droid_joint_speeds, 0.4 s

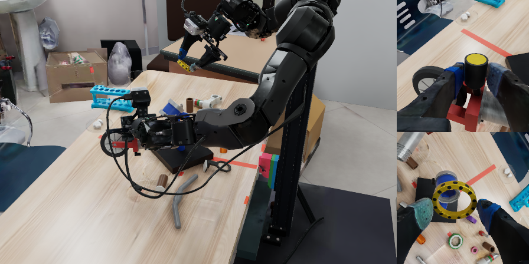R joints 55 25 -56 118 39 -8 -84, 308 25 314, 54 41 -73, 80 -51 31, 45. L joints -33 -51 46 63 -36 -38 -9, 401 188 196, 65 -65 -39, -74 -67 -12, 22. Camera -55 1004 776, 27 -79 -55, -95 -32 0

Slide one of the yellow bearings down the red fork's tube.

[0.12, 0.05, -0.15, -0.08, 0.07, -0.01, 0.17, 1.00, 0.16, -0.03, 0.03, 0.40, -1.03, 0.44, 0.16, 1.00]
